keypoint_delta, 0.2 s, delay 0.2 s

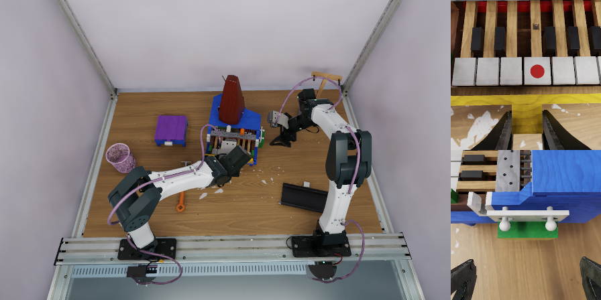R 186 861 562, -66 75 8, 12 0 99, 81. L 2 871 445, 7 77 63, 99 0 -12, 21. Camera 968, -1 87 50, 100 1 0

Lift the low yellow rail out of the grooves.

R500500500499500496501500504 L448475470458498508501498498
